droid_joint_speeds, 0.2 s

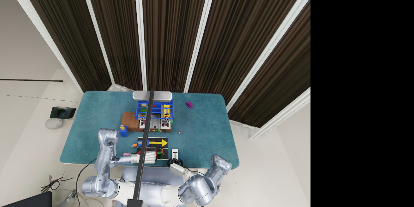R joints 37 -95 -35 -77 -106 91 -93, 245 -164 64, 67 1 -74, -2 100 -1, 63, tips -26 86 120, -39 138 135, -34 77 77, -48 82 64, -65 80 58. L joints -89 -95 35 -109 67 80 60, 251 22 57, 26 1 -97, 1 -100 0, 50, tips -4 92 124, 12 132 148, 13 82 72, 32 78 72, 49 80 66. Camera -93 -35 1273, 56 3 -82, 5 -100 0

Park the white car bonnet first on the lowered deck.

[-0.16, -0.16, 0.01, 0.33, -0.03, 0.09, 0.02, 0.41, 0.000, 0.000, 0.000, 0.000, 0.000, 0.000, 0.000, 0.000, 0.000, 0.000, 0.000, 0.000, 0.000, 0.000, 0.000, 0.00, 0.00, 0.00, 0.00, 0.00, 0.00, 0.00, 0.45, 0.000, 0.000, 0.000, 0.000, 0.000, 0.000, 0.000, 0.000, 0.000, 0.000, 0.000, 0.000, 0.000, 0.000, 0.000]
